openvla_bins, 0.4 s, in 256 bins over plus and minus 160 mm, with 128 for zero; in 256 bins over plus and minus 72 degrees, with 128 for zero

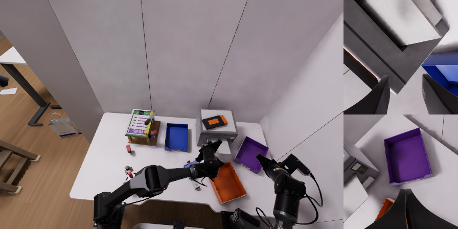R 421 218 714, 27 -1 96, 69 70 -19, 0. L 194 164 897, 12 -29 95, -68 68 29, 34. Camera 972, 2 -62 -79

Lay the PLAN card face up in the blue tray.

128 128 128 128 128 128 0 164 171 125 136 160 91 86
